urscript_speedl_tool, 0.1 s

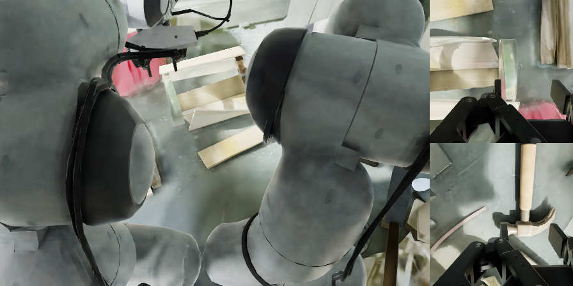R 290 798 560, 3 100 -1, -37 0 -93, 50. L -145 642 600, 0 100 0, -96 0 -28, 59. Camera 930, -2 86 51, 100 2 0

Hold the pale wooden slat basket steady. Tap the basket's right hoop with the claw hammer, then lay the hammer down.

speedl(in_tool([0.000, 0.000, 0.000, 0.00, 0.00, 0.00]), a=5) # right
rq_move(111) # right
speedl(in_tool([-0.007, 0.000, 0.008, 0.00, 0.00, 0.00]), a=5) # left
rq_move(83) # left
